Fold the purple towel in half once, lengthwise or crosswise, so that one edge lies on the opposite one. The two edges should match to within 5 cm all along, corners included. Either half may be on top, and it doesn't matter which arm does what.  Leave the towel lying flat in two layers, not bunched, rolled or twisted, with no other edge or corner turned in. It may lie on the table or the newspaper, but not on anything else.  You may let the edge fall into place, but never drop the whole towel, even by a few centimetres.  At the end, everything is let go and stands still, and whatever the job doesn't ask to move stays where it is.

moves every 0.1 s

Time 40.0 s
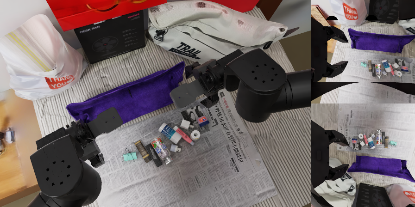C574 R530706319492598515451483585080e612624291 L451707276492598515549518415080e428627194

hold
hold
hold
hold
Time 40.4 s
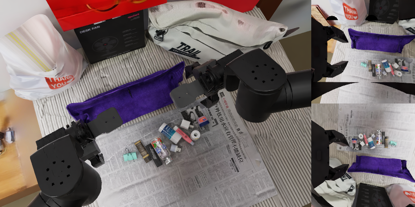C574 R530706319492598515451483585080e612624291 L451707276492598515549518415080e428627194

done
